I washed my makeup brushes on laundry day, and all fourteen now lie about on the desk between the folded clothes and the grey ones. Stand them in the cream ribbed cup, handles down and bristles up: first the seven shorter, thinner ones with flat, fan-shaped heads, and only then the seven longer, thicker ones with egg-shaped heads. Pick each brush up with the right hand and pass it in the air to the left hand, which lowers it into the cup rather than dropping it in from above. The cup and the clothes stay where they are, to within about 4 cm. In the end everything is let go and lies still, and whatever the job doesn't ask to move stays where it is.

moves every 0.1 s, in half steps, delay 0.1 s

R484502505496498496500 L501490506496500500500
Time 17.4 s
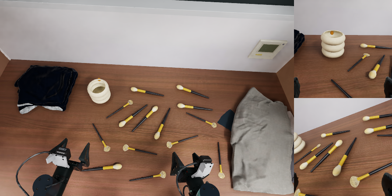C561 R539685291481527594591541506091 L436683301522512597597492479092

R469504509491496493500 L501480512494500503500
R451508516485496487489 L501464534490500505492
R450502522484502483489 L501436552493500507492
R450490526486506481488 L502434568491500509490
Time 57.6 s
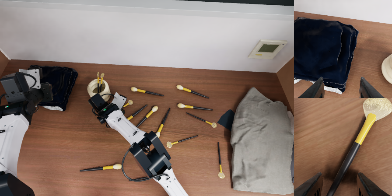C561 R465723352508586551591516461038 L398668355490564576599500513039

R502506500
R500506498
R502506498
R502506498
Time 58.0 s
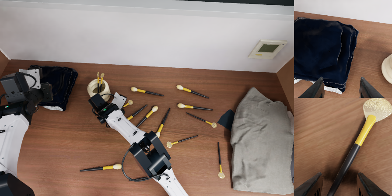C561 R465723352508585552591515461038 L398668355490564576599500513039

R502506498
R502506498
R500506498
R502506498
R502506498
R502510498498500500462
R502514498498500500462
R499510494498500500486
R497508488496500498494
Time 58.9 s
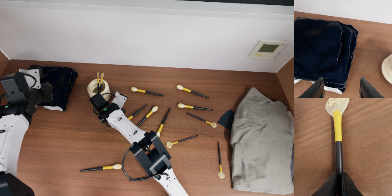C561 R466723353508585552590516461007 L398668355490564576599500513039

R499510488496500498494
R497510488496500498494
R497492488
R499474486
R497456488496486502494 L508500497502502496500
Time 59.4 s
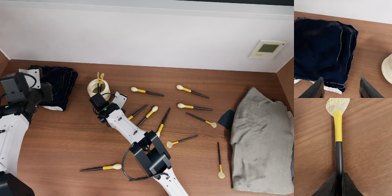C561 R466723353509585552591515460007 L398668355490564576599500513039

R491440491499472508494 L517500492501502492500
R495428486499458510494 L535502483503506484500
R495412484499448512494 L552510475502510476500
R488400481501442514494 L567524466499514468500
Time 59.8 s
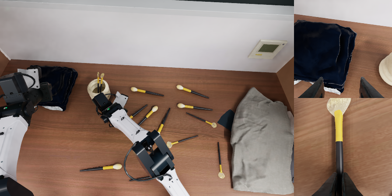C561 R468723351504587549594513470007 L399666354492562578599498512039

R484390481507440515494 L575528465497516464500
R484384481512440517494 L583528465497518460500
R488384481514440517494 L587526466499520460500
R492388479515440515494 L589526464496520458506
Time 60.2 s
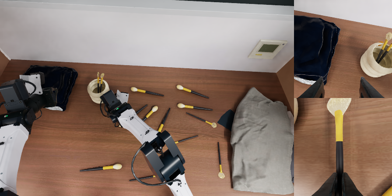C561 R469716349487587547598518495007 L408666348505561579599484506039

R494390474517438515494 L589526464496520458506
R493392470519438516494 L589522464496520458508
R493392468524438518494 L589522464494520458505
R495394466526440518494 L589522464494520458507
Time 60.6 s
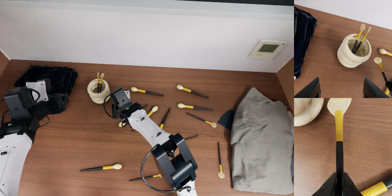C561 R471709347470585544595523521006 L419667342522559578595468497048

R497396462526440518494 L587522462494520458505
R497398460528440520494 L587524460492520459508
R497400460530442519494 L587522460491520461506
R498402456532442519494 L587522458489520461507
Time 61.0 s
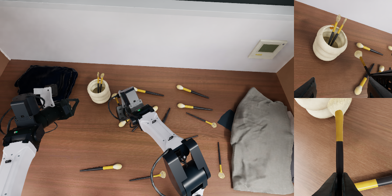C561 R474702343454579541585526546006 L430668337539553576587452489057

R500404454532442521494 L585522458487520461505
R502406452534444521494 L583522457487522461500
R502406450536444523494 L583524457487522461500
R503410446540444523494 L582526455485522461500
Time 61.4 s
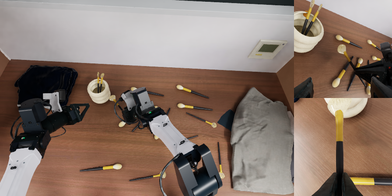C561 R476697339439571536569525567006 L442668332553546571577439482062

R503412444540446525494 L582526453483522461500
R507416441542446524494 L583528461481522462500
R507418441542448526494 L583530467479524462500
R505422443540452525494 L575536481477522466500
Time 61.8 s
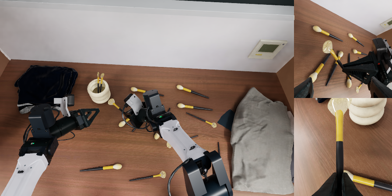C561 R479692334427561531553521582006 L452668328565539565566429476062

R503426444538456523494 L566546494475520468500
R496432454530468517494 L561554505474514478500
R493438466523478514494 L554554503475510486500
R492442475517484513494 L547548504479506492500
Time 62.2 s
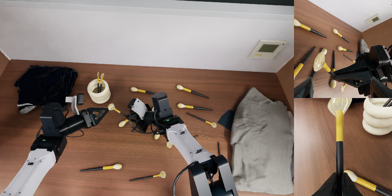C561 R482689329417551524535513593006 L463670329577530557552419472062

R494446478515488511494 L528538504485502493500
R494448480513492509494 L523536508488500497500
R494450480511492509494 L523536508488500497500
R495454486511494507494 L525538508486500499500
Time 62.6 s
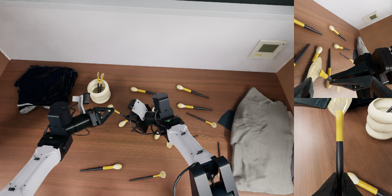C561 R482688328416549523532511594006 L467671330579529555549418472062

R491456487509492507494 L523540508486500499500
R489472489506494505494 L521532508488500499500
R492496497 L521524510492500499500
R496508500 L523518512492500499500
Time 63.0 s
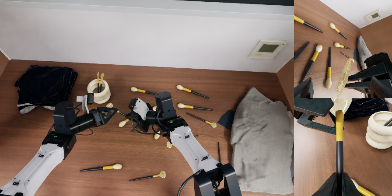C561 R482681327413544523529507595006 L470674331579531554550417475062

R500510502 L519516510494500499500
R500510504 L513514509494498499500
R500508504 L509514507
R500508504 L509514507494500499500
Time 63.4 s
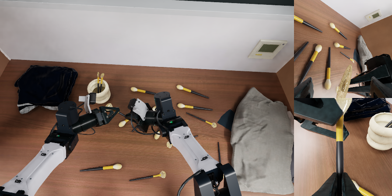C561 R481681326413544523529507596006 L472674331578531554550417475062

R502508504 L508514505
R502508504 L508512505
R502508504 L508510503
R500508502 L504504504
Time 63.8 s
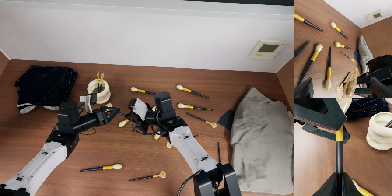C561 R481681326413544523529507595006 L472675332578532553550416477062

R500506502 L502502502
R500506502
R500506500
R500504500
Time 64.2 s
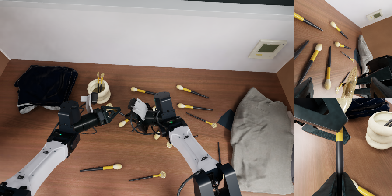C561 R481681327414545524529507595006 L473676332579532553549416477062

hold
hold
L502500500500500500460
L502500500500500500460
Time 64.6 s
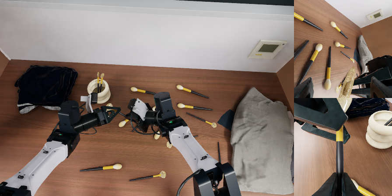C561 R481682327414545524530507595006 L473676332579532553549416477052

L502500500500500500473
L500500502500500500491
L500500500500500500495
hold
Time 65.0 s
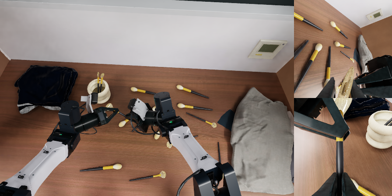C561 R481682327414545524530507595006 L473676332579532553549416477015

hold
hold
L500500502500500500485
L500500502500500500485
L496502502500498500494
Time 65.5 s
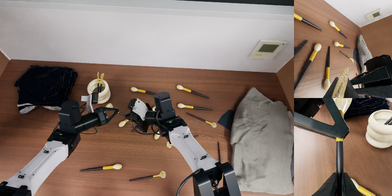C561 R481682327414545524530507595006 L473676332579531552549416477007

L496502500500498500494
R508494495500500500528 L489502507500498502494
R515492491500500500528 L483500514
R530490479501498494519 L472490527501498510494
R539484466505496488500 L459482538504496518494
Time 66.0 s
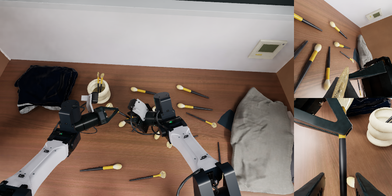C561 R481683326414546523530508595033 L473676332579532552549416477006

R545482458512494481500 L452468548512496525494
R542484452518490474500 L445460559519494532494
R536500451519490468500 L443462561519494536494
R530512451521490466500 L443466563519494538494
